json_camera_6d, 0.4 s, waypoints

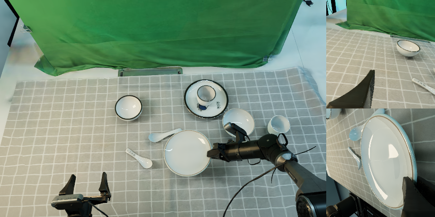R 175 164 907, -67 23 70, 72 40 56, 8. L -240 224 809, 0 -76 64, 99 -11 -12, 99. Camera 971, -2 -44 -90
{"right": {"position": [0.175, 0.164, 0.907], "rotation": [0.154, -0.888, 0.433, 0.724, 0.399, 0.562], "gripper": 0.008}, "left": {"position": [-0.240, 0.224, 0.809], "rotation": [-0.161, -0.636, -0.755, 0.987, -0.105, -0.121], "gripper": 0.099}}

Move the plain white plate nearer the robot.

{"right": {"position": [0.302, 0.222, 0.870], "rotation": [0.583, -0.736, 0.345, 0.599, 0.676, 0.429], "gripper": 0.000}, "left": {"position": [-0.240, 0.224, 0.809], "rotation": [-0.161, -0.636, -0.755, 0.987, -0.106, -0.122], "gripper": 0.099}}
